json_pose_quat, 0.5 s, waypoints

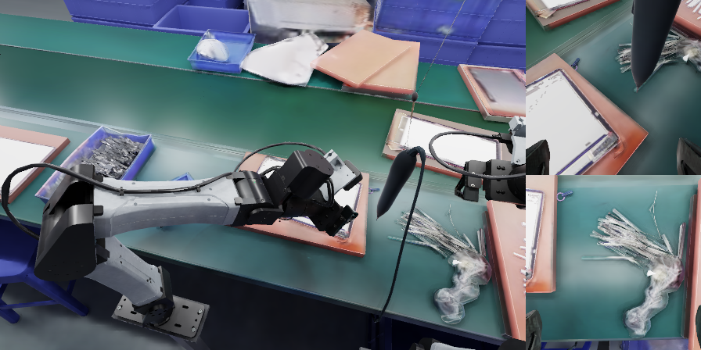R 274 -320 303, 45 0 -89, 2 -100 0, 98. L 257 -71 217, 55 -64 -54, -74 -67 5, 79. Camera -121 3 719, 63 16 -76, 24 -97 0
{"right": {"position": [0.274, -0.320, 0.303], "rotation": [0.001, 0.973, 0.008, 0.232], "gripper": 0.098}, "left": {"position": [0.257, -0.071, 0.217], "rotation": [0.211, 0.808, -0.345, 0.428], "gripper": 0.079}}

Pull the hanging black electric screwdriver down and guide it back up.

{"left": {"position": [0.273, -0.104, 0.271], "rotation": [0.282, 0.697, -0.359, 0.553], "gripper": 0.080}}
